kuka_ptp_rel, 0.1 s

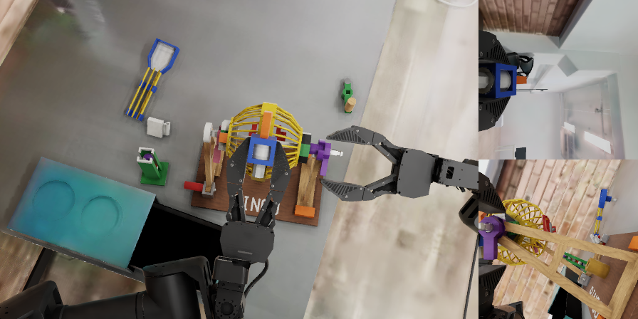R joints -78 -62 119 -84 125 57 -26, 441 -110 196, 17 99 1, -90 16 -41, 69. L joints -32 41 -76 -127 19 -3 68, 433 3 280, 94 -17 29, -18 -98 0, 40. Camera 154 42 1013, 33 0 -94, -1 -100 0

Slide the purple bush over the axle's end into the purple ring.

R: PTP_REL {A1 0.93, A2 -1.94, A3 0.01, A4 1.87, A5 -3.04, A6 2.84, A7 -4.88}
R: GRIP(69.6)
L: GRIP(0.0)
